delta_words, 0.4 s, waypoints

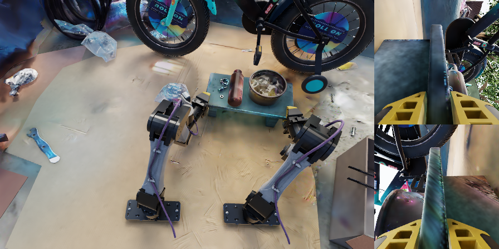R 423 790 553, -9 -1 100, 0 100 1, 18. L 80 790 631, 55 -3 83, -3 -100 -2, 19. Camera 890, -1 85 52, 100 1 0

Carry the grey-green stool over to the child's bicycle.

R left 7 down 9 near 5 tipnear 1 open 16 L left 4 down 19 near 6 tipnear 2 ccw 1 tipleft 2 open 15
